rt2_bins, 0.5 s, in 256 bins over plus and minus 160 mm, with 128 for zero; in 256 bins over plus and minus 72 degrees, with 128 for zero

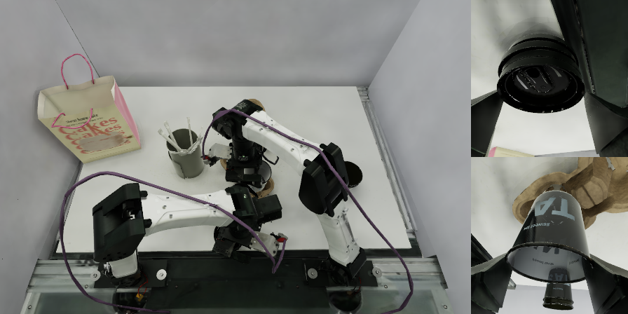R 278 -65 114, -10 -8 -99, 99 -7 -9, 82. L 102 24 62, -3 -1 -100, -93 36 2, 95. Camera -112 10 854, 52 -1 -86, 0 -100 1

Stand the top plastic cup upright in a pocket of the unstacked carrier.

0 129 129 122 128 129 128 37 128 128 128 128 128 128 1
